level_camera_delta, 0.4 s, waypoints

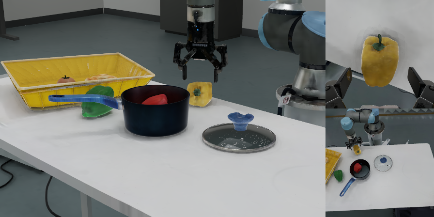R 100 413 1456, 0 100 0, -94 0 35, 88. Camera 479, 0 32 95, 100 1 0

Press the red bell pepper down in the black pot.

R501520500500500500499
